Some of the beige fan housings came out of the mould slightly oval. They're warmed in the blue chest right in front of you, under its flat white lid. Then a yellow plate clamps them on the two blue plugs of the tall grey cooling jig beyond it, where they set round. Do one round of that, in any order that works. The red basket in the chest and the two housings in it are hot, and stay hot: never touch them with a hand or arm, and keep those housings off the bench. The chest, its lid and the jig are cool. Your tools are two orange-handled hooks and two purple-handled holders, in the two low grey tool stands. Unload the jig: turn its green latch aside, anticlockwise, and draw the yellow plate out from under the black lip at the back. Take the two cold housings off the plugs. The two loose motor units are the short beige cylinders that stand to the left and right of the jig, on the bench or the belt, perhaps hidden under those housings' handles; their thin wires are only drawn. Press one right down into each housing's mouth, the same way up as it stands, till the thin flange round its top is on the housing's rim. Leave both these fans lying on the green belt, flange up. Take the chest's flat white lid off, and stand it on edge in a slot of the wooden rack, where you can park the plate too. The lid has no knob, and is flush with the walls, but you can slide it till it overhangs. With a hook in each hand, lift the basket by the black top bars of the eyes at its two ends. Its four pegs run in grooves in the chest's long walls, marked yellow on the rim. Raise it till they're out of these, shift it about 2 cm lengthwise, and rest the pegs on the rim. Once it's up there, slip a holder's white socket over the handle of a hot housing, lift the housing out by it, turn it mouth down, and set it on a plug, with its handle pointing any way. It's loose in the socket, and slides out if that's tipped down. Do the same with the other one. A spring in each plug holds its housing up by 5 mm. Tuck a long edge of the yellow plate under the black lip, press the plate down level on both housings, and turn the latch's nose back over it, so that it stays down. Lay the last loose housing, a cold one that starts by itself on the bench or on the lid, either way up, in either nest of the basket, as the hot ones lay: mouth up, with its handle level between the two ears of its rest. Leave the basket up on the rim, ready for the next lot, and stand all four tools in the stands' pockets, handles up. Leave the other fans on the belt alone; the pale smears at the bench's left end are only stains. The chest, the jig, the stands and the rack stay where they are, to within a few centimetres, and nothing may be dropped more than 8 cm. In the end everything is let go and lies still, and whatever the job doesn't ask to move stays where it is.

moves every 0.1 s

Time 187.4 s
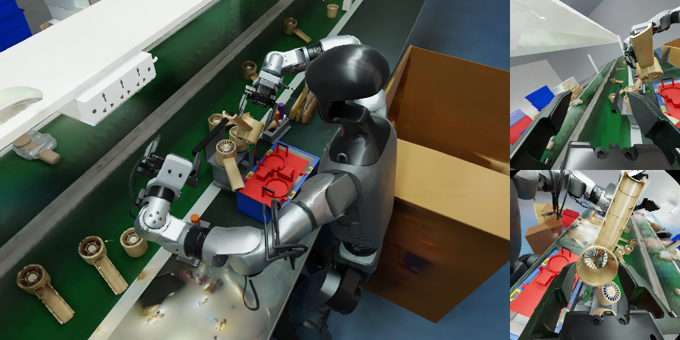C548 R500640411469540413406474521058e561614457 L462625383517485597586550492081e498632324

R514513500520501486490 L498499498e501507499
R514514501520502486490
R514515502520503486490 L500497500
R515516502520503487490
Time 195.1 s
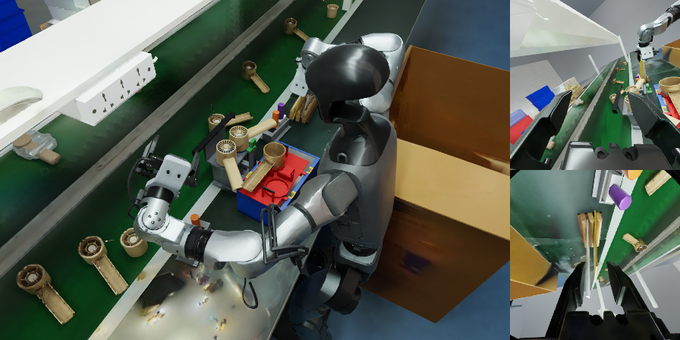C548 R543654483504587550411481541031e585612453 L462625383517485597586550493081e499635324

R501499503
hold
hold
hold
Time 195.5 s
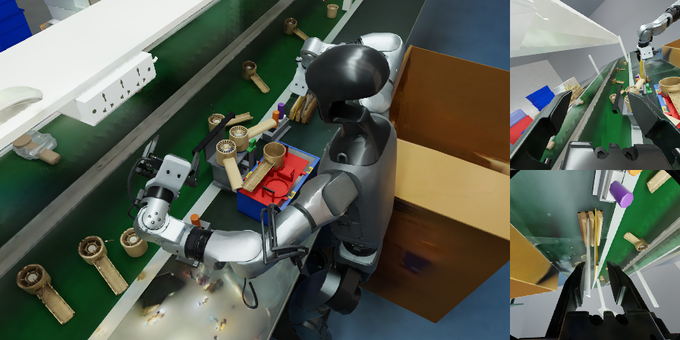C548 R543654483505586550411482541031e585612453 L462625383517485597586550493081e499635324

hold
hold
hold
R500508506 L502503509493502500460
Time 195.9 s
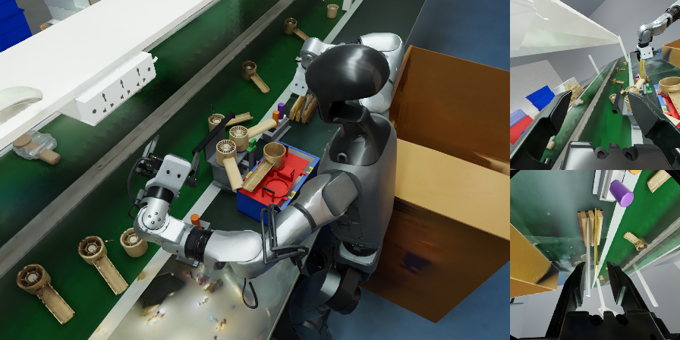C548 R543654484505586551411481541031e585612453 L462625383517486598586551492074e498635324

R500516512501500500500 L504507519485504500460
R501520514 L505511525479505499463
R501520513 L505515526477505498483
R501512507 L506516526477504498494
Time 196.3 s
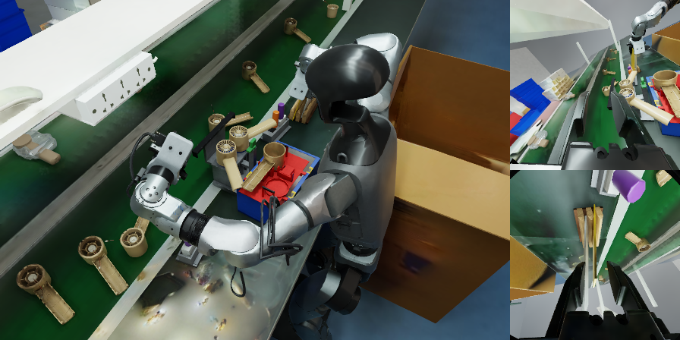C548 R543660488505585552410481540031e583612454 L464626392523508597584548476031e496631327

R501506503 L506516526477503498500
R500502500500501500469 L508516525476503499500
R500501499499501500469 L508516524476502499500
R501501499499501500484 L509516522476501500500
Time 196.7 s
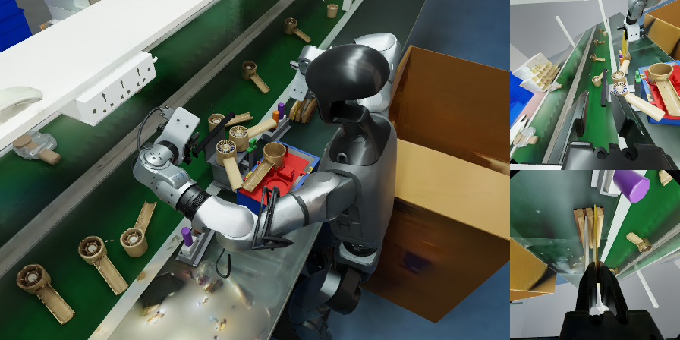C548 R543661489506585552410482541003e583612454 L467630401527533590583540461031e494627332

L510516521477501500500
L512515520477501501500
L513515519477500501500
R503486500501500502497 L514514518476499502500
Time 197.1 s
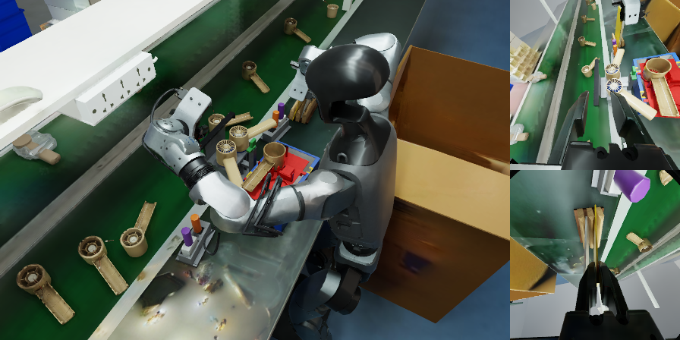C548 R543660488506585552411481541003e584612454 L472634409527556578581530450031e492621339

R507472499501500503497 L515514517476499503500
R509465498502499503497 L516514515477498503500
R508467498503498502497 L516514512477498504500
R496474501503494507497 L518513511477497505500
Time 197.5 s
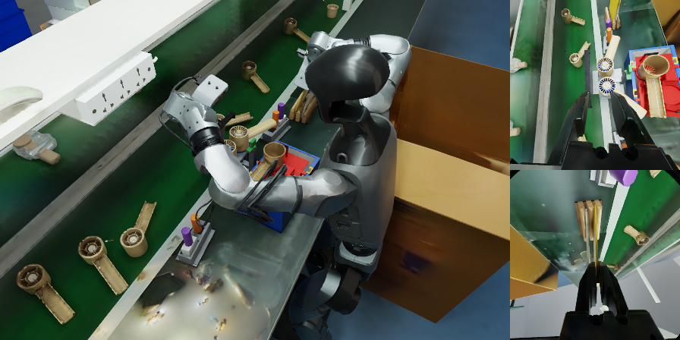C548 R546650488501585552412476541003e589613451 L478638415524576560580519444031e492615348

R485479503502491512497 L519512510477497505500
R472483504499487515497 L519512507478496506500
R464485503497485516497 L519512506478495507500
R462487501496484516497 L521510504479495508500
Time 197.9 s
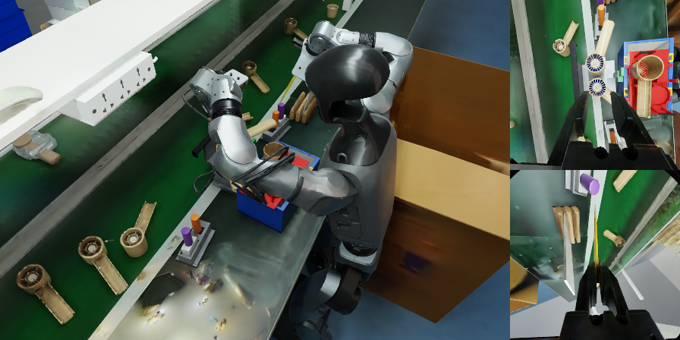C548 R538645490481584551412462529003e591613451 L485642418518589542580511442031e494610357

R463488499496484516497 L522510503479494508500
R466490496497485517497 L521509500480494509500
R468491495497485517497 L522508500480494509500
R470493492497485517497 L519505498480494508500
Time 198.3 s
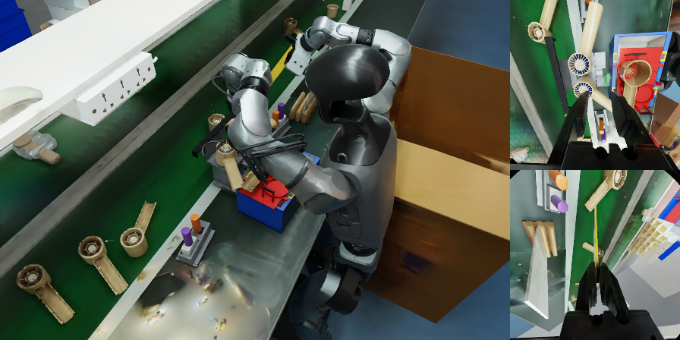C548 R525642489453578541418444514003e589613451 L497646420507599515581503441031e501604370

R472493491496485517497 L518504497479494507500
R473494487496484517497 L507501497487495504500e524489519
R476495486496484517497 L498499497494495503500e515491507
R478497483496485517497 L496499498499497500500
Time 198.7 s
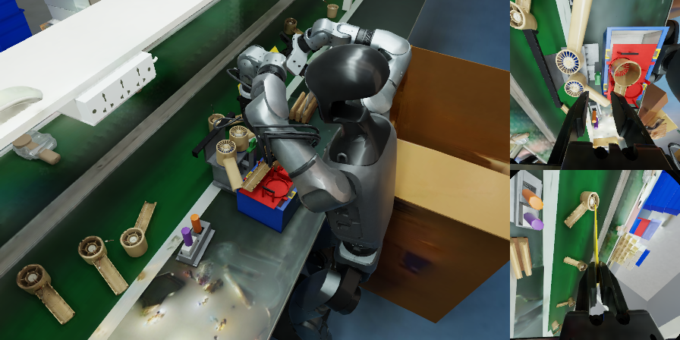C548 R516640485431567527430428502003e589613451 L501647419503600500583498444031e509601377

R480497482495485517497 L497500499
R483499479494485517497 L497499500
R485500477494485518497 L496499500
R487503471495484516497 L497499500
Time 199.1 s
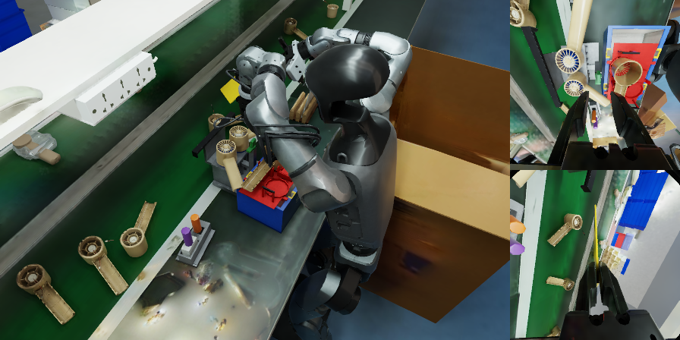C548 R510641478415553509447415496003e590614451 L500647419502600500583498445031e509600377

R489505468496483515497 Le507493500
R491508464496482514497 Le508493500
R493510461495482513497
R495512459494481513497
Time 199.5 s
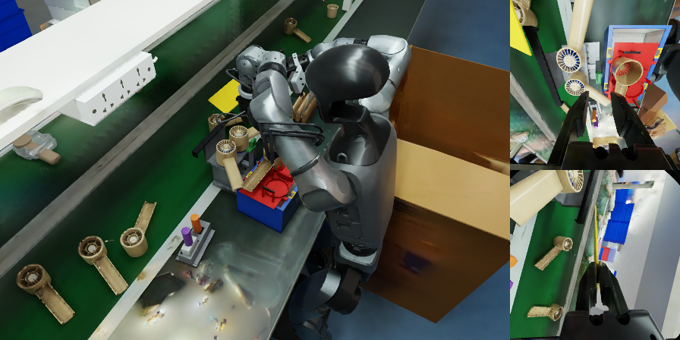C548 R506644467408537489464407491003e589614452 L500647419502600500583498445031e511599377

R497512458494481513497
R499512457494481511497
R500511457494481511497
R500507471496487507497
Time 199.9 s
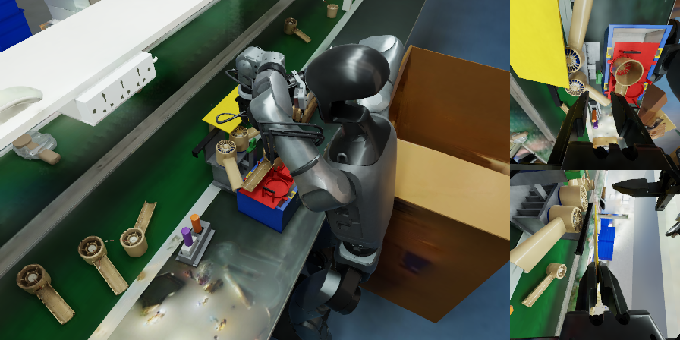C548 R505648452409523466479403492003e584614454 L500647419502600500584498445031e511599377

R500506474495488505497 Le506495500
R500504474495487504497 Le507495500
R500505476495488502497
R500503482492491498497
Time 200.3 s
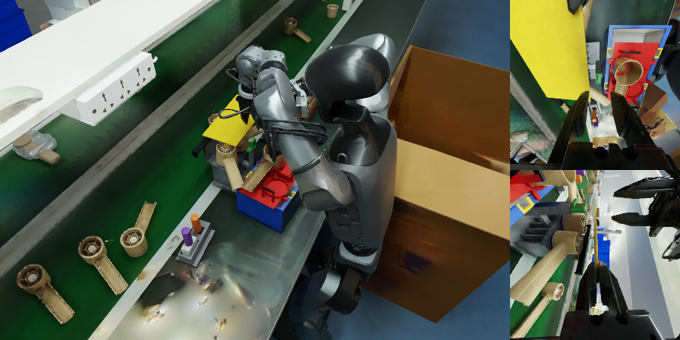C548 R505650444415518451483402494003e579614456 L500647419502600500583498445031e512598377

R499502484490493494497
R499502486489494493497e493506503
R498500490489498493497e496506502
R495494490489498494497
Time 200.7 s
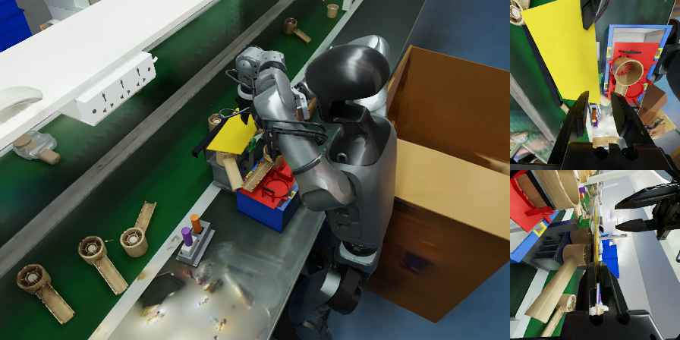C548 R505653439420520444473404504003e576615457 L500647419502600500584498445031e512598377

R492489489490498495497
R496495492491500494497
R496497494491502493497
R496499493490503490497 Le506497501
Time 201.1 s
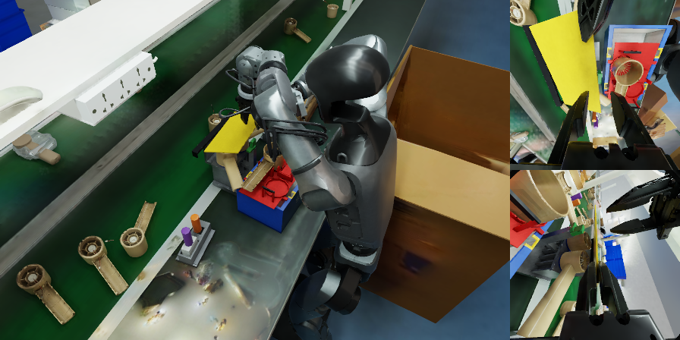C548 R503653437421521442465407513003e575615457 L500647419502600500584499445031e512597377

R496499493489502489497 Le506496501
R497498495492502493497
R499498497495501497497
R499497499
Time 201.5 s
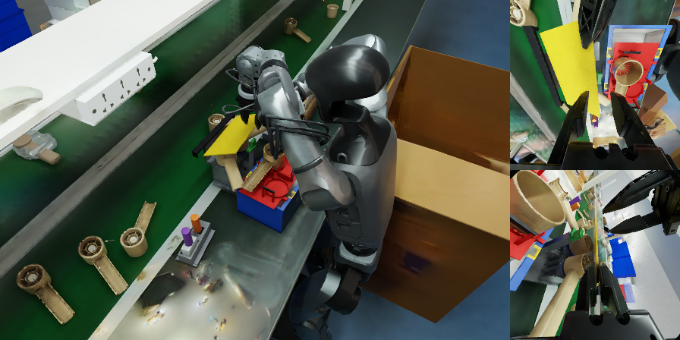C548 R503653435422524442458411520003e574615457 L500647419502600500583498445031e514597377

R499498499
R499498499
R500498499
hold
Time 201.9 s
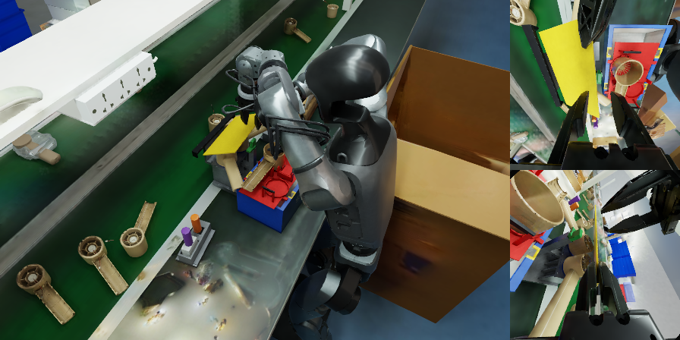C548 R503653435422523442458412521003e574615457 L500647419502600500584498445031e514597377

hold
hold
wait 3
R498501502
R497502503500501501497
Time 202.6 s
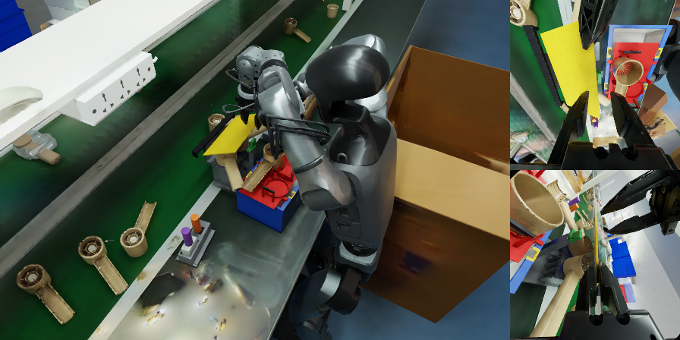C548 R503652435422522441458412522003e574615457 L500647419502600500584498445031e514596377

R495503504
R494505505
R494507505
R494506505
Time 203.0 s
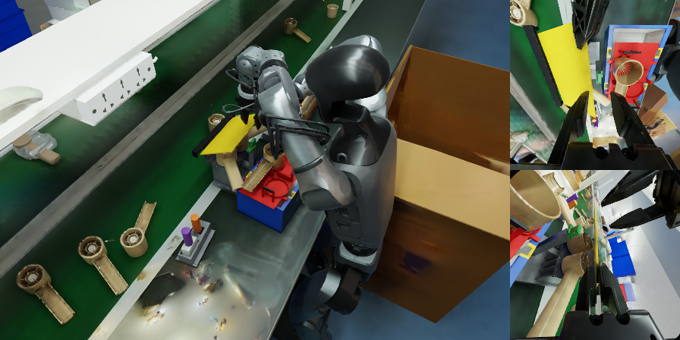C548 R501654436421522442459412523003e572616458 L500647419502600500584498445031e514596377

R498506503503500504497
R501507501505501507497
R503508499507502509497
R503508497508502510497
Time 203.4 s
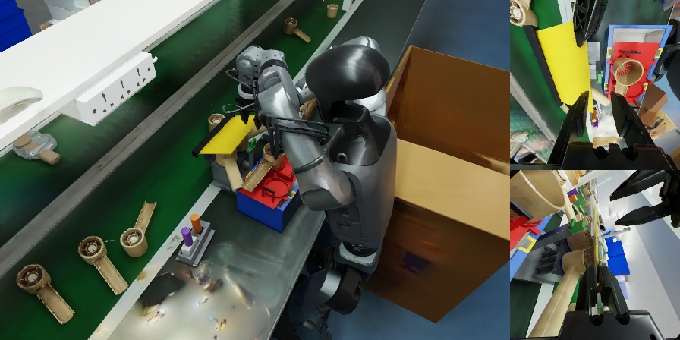C548 R501656437419518445466408520003e571617458 L500647419502600500584498445031e514596377

R502505498506501507497
R501503499504500503497
R500501500502499501540
R500501500501500501540
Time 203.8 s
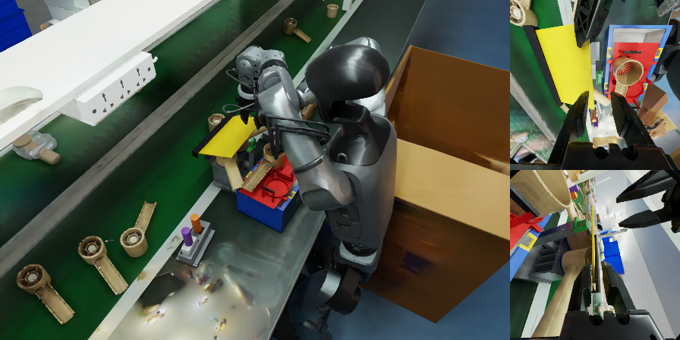C548 R501657436417516446471406517023e572617458 L500647419502600500584498445031e514596377

R501501500501499500533
R501502500502499500513
R501502500
hold
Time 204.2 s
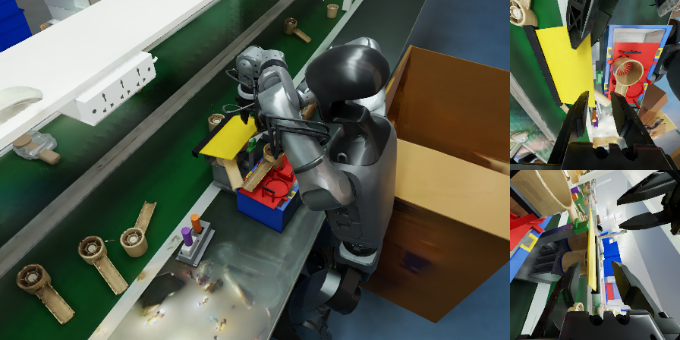C548 R501657436418516445471406516046e572617458 L500647419502600500584498445031e514596377

hold
hold
R506500504
R511498508
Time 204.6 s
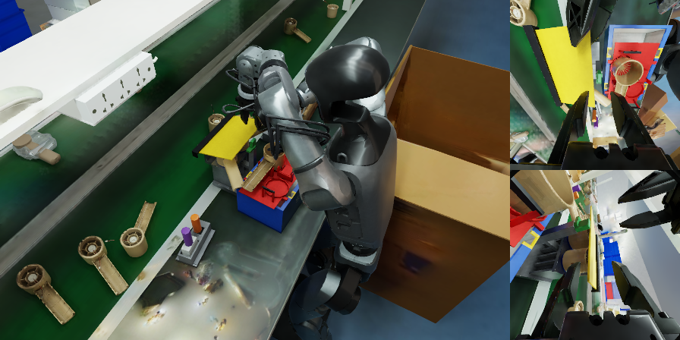C548 R502657437418517446471406515046e572617458 L500647419502600500584498445031e514596377

R514497508
R512499505
R510500504
R509500503
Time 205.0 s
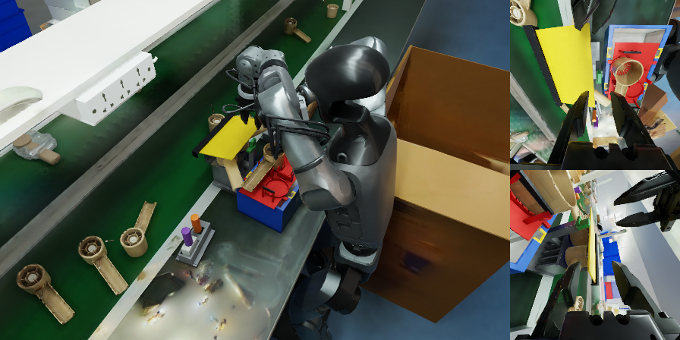C548 R506656440418517446471405515046e575616457 L500647419502600500584498445031e514596377

R508499504
R508500504
R508500504
R507500503
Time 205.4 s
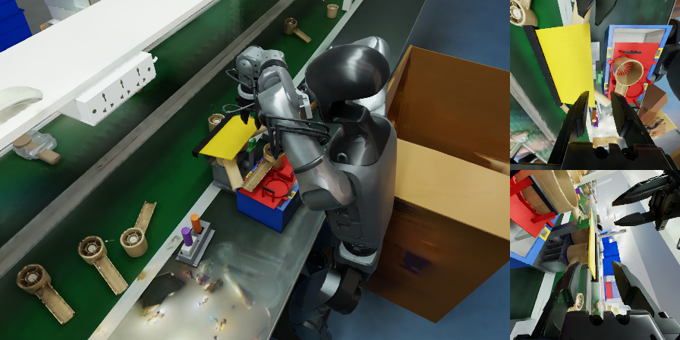C548 R508655441418517446471405515046e577616457 L500647419502600500584498445031e514596377

R504500501499500499460
R502501500499500499460
R501501500499500499469
R500501500499501500489
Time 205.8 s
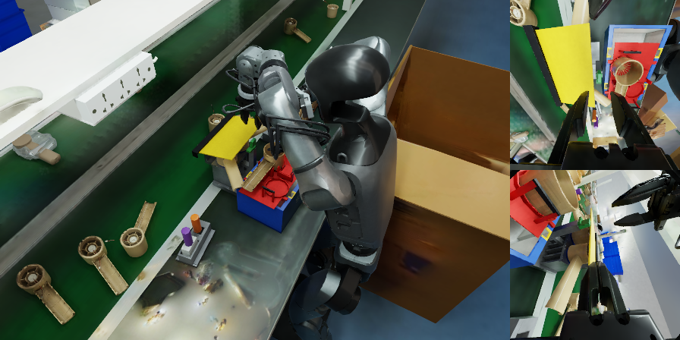C548 R509655441418517445471406515000e577616457 L500647419502600500584498445031e514596377

R500501500
hold
hold
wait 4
R495497499508501499500 L500504500
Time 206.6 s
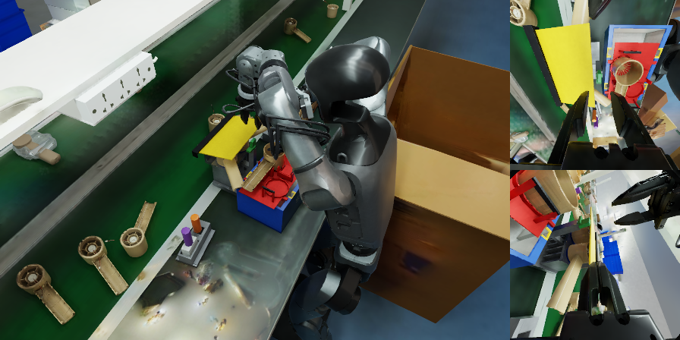C548 R509656442417517447471406515000e578616457 L500647419501600500584499445031e514597377

R490494498516502499500 L500508500
R487494495521502498500 L501512500
R487497492522502496500 L502514500
R488500492519502496500 L502514499
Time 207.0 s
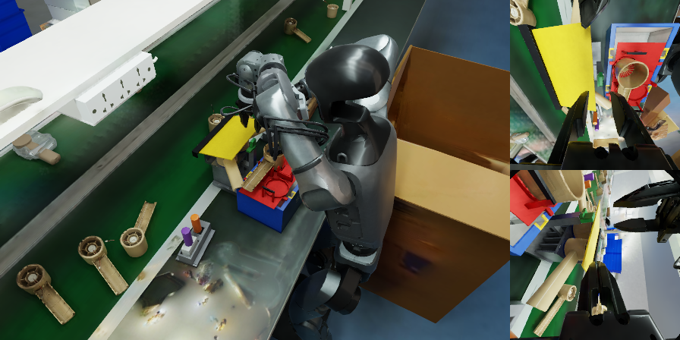C548 R505654440417532455468406493000e581614455 L500651419501600500583499445031e513598377

R490502493516502496500 L502513499
R494510496510501497500 L501511499
R498515498505500499500 L501509499
R500513500 L501505499
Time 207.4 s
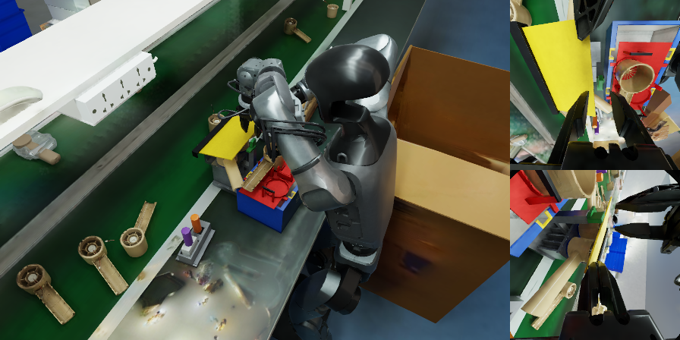C548 R503657438417538459464408485000e581614455 L500654419501600500583499445031e511599378

R501512500 L502509499
R501512499 L502512500
R502514499 L502513499
R503514499 L501509500
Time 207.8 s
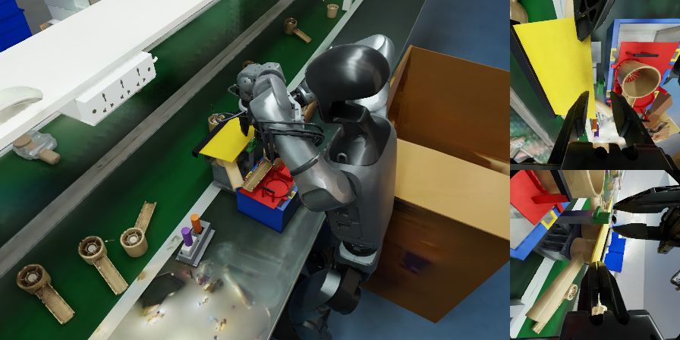C548 R503659438417537459466407485000e579614456 L500658419501600500583499445031e510600378

R503512500 L502509499
R503511500 L501508500
R503511500 L503509499
R503511500 L502509500
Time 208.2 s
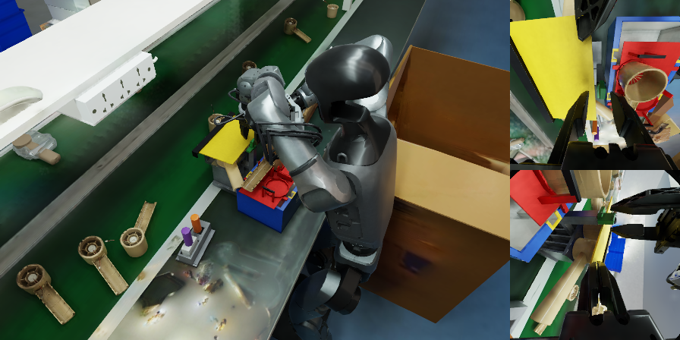C548 R503661438416536459467407485000e578615456 L500661419501600500583499445031e509601378

R503510500 L503508499
R503509500502499498500 L502505499
R503508500502499498500 L503502499
R503507499502499497500 L502501500499500499470
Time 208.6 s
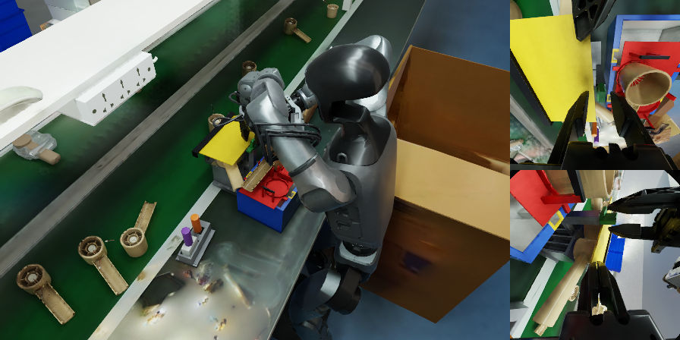C548 R503662438416536459468407486000e578615456 L500662419501600500583499445023e509602379

R503507499502499497500 L502501500499500499470
R503507500502499497500 L501501500500500499485
R502506500 L501501499500500499493
R502505499 L501501499500500499493
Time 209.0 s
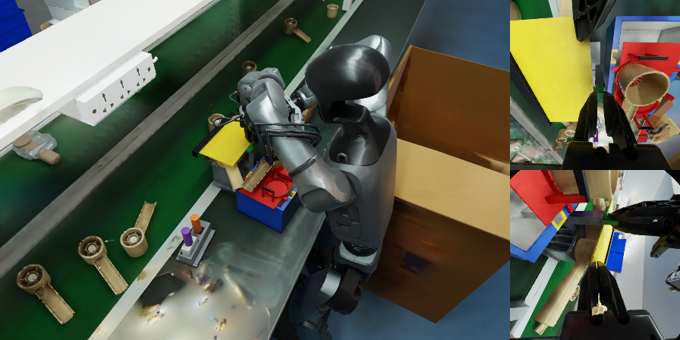C548 R503662438417537459467407484000e578615456 L500662419501600500584499445008e509602379

R502504500 L500500499499500500493
R501503500
R501502500
hold
